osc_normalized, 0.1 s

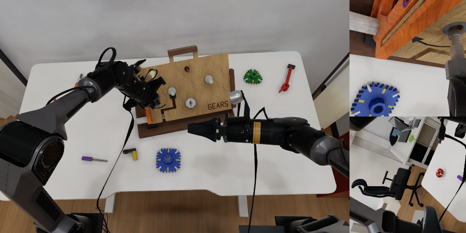R 234 -24 320, 13 97 -20, 39 -23 -89, 39. L 379 102 186, 12 -33 -94, 47 -81 35, 9. Camera 14 -10 873, 41 6 -91, 2 -100 -6

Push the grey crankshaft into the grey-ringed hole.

[0.000, 0.000, 0.000, 0.000, 0.000, 0.000, 0.19, 0.007, 0.000, -0.005, 0.000, 0.000, 0.000, 1.00]
